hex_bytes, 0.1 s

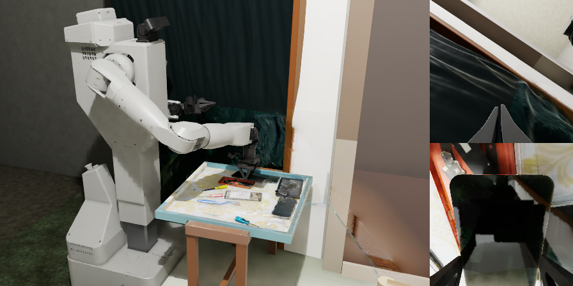R 160 828 1826, -1 100 -2, 52 2 86, 73. L -9 533 2040, 91 -26 -34, 3 83 -56, 3. Camera 877, 0 34 94, 100 0 0

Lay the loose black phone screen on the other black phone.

7AD8B68108067F97D53C0800800800800800800F86
